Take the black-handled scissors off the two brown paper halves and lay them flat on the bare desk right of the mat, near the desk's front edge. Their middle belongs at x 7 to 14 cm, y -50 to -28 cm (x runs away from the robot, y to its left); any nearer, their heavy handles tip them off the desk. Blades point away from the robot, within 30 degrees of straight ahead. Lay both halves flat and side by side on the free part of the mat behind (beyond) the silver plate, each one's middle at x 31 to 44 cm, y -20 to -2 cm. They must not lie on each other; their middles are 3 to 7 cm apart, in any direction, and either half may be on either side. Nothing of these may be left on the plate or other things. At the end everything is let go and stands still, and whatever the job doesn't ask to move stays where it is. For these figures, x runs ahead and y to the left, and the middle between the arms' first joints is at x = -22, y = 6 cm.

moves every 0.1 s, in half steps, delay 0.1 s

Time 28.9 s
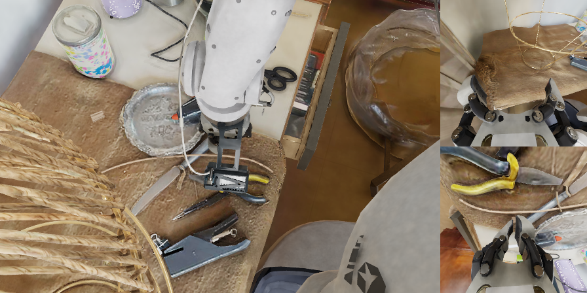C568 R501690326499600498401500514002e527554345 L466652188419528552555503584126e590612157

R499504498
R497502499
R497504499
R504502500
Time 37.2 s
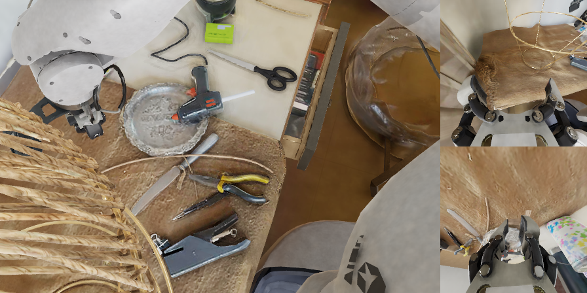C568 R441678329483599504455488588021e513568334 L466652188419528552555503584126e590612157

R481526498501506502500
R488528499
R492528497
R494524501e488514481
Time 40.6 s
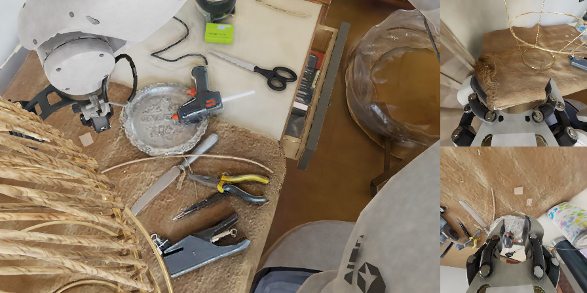C568 R447668328482598505458488590035e517555332 L466652188419528552555503584126e590612157

hold
hold
hold
hold
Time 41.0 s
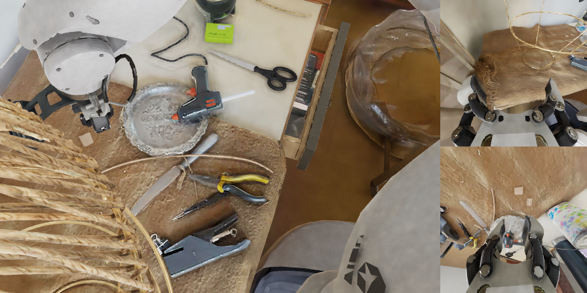C568 R447668328482598505459488590035e517555332 L466652188419528552555503584126e590612157

hold
hold
hold
hold
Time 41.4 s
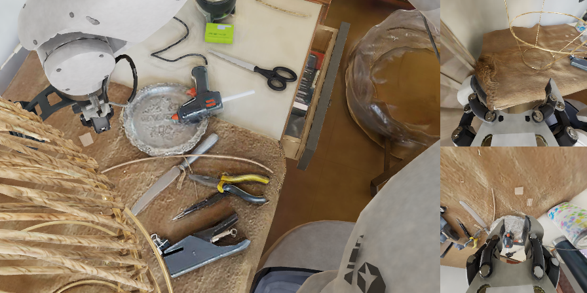C568 R447668327482598505459488590035e517555332 L466652188419528552555503584126e590612157

hold
hold
hold
hold
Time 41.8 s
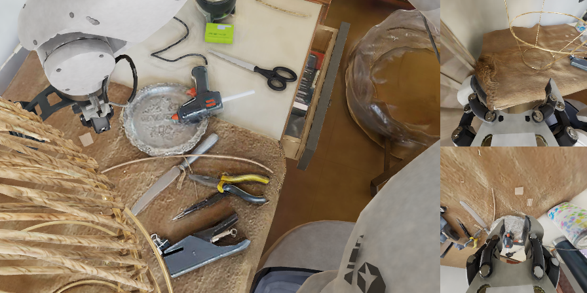C568 R447668327482598505459488590035e517555332 L466652188419528552555503584126e590612157

done
